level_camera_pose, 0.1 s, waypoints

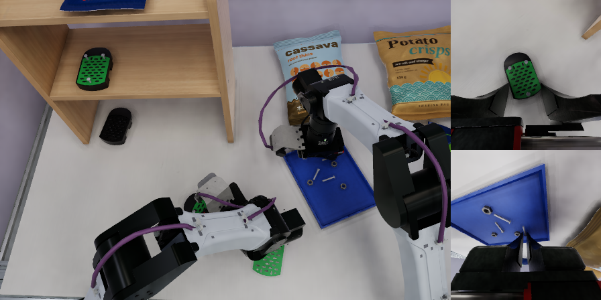R 186 835 409, 1 100 -4, -7 5 100, 7. L -88 833 264, -56 56 61, 75 2 67, 72. Camera 852, -7 88 46, 100 8 0
R547709352501600496493505600007 L478708316444556561575502567072

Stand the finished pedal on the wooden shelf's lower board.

R546709354500600499493501600014 L478708316444556562575501567031
